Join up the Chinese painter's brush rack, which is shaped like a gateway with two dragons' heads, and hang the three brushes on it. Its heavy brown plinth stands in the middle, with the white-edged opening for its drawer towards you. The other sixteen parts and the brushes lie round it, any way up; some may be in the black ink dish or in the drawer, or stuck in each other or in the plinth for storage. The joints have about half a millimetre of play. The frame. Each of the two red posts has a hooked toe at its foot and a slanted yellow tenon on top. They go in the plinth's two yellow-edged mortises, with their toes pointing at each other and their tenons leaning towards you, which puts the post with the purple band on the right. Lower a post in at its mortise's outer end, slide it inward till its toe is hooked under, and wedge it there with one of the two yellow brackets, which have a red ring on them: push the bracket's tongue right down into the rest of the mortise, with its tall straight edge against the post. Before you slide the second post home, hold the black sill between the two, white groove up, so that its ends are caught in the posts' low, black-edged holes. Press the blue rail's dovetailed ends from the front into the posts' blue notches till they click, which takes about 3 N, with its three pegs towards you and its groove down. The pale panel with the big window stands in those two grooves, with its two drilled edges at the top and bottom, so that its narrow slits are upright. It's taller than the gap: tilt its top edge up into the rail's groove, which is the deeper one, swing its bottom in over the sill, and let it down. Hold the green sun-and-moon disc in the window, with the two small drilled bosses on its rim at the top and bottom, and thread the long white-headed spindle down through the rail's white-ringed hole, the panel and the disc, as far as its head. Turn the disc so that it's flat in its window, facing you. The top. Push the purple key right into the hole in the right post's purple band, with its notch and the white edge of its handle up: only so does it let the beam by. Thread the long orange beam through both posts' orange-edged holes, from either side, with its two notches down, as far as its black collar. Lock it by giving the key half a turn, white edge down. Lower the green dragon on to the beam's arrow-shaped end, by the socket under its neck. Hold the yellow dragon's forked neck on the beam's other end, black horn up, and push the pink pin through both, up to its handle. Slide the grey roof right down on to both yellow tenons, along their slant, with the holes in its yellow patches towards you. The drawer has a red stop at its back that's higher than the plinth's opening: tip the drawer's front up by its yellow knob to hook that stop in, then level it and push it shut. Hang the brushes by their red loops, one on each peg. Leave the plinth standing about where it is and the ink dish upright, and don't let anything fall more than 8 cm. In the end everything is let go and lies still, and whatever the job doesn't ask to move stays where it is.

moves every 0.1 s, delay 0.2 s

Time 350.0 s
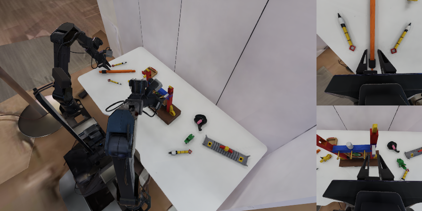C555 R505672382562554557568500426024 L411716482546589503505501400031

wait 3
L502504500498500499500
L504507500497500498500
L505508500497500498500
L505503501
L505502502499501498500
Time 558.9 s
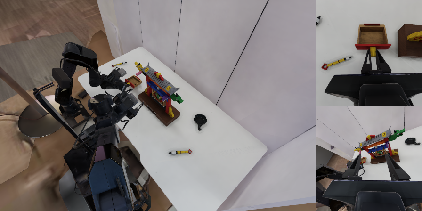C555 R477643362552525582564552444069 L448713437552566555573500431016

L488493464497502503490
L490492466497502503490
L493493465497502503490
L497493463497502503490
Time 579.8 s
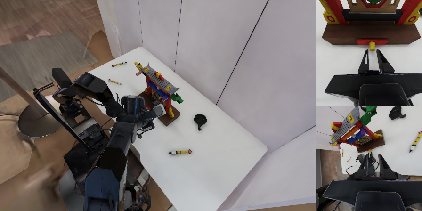C555 R494664350533571562540549423031 L483720389564553556566500425025

R519523490490502512500
R519519492492504508500
R519520492491503508500
R519524490490501512500
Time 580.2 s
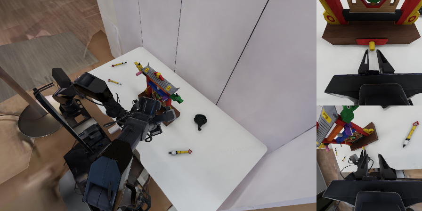C555 R502671346527581552530544416031 L482719389564553556566500425025

R518519492492503509500
R518521491491504509500
R519524490490502511500
R517520492492503509500
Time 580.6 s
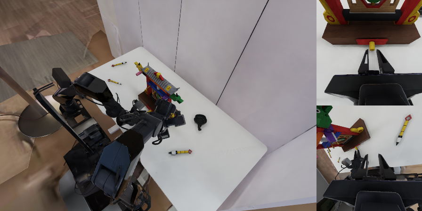C555 R506678343516589543525538411031 L482719389564553556566500425025

R517522492492503510500
R519524491491502512500
R518520492492502509500
R517523492491502509500
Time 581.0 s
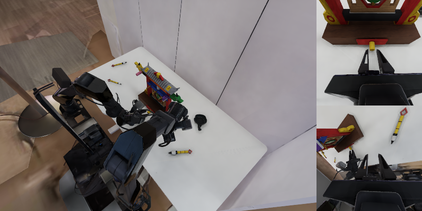C555 R513687340503595532519531407031 L482719389564553556566500425025

R518525491490502511500
R516521493492503509500
R516524492492502510500
R517525490491501512500
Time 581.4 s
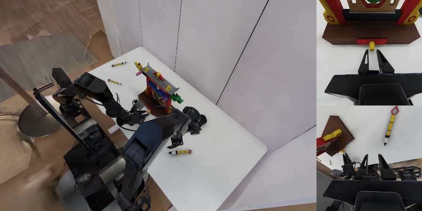C555 R519696336491598519513520403031 L482719389564553556566500425025

R516523492492503510500
R514524492492503509500
R513521493493501508500
R515520493493501508500
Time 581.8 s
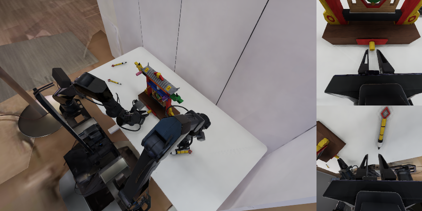C555 R524704333479597510509512401031 L482719389564553556566500425025

R510518494494501506500
R508514496496501504500
R505512497497501504500
R505510497497501503500
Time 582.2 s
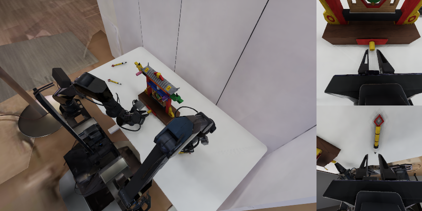C555 R527711331471596502508505400031 L482719389564553556566500425025

R504510497497501503500
R504509498498500502500
R504508498498500502500
R503508497498500502500
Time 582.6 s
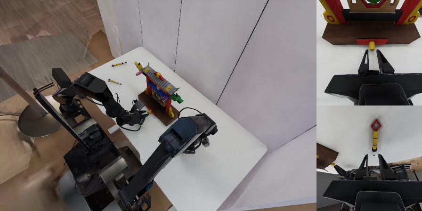C555 R529714330468595500507502400031 L482719389564553556566500425025

R503508497498500502500
R502505498
R501502499
hold
